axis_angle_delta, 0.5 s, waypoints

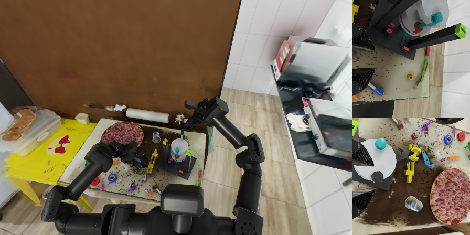R 573 -30 368, 4 50 -87, 100 -6 1, 38. L 371 220 254, 4 -66 -75, -100 2 -7, 28. Camera -121 26 1207, 68 1 -73, 4 -100 2

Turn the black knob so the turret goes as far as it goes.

right position: 0.0 2.3 -3.8; rotation: -0.19 0.79 -0.58 0.8; gripper: 3.9
left position: 0.0 0.0 0.0; gripper: 2.9
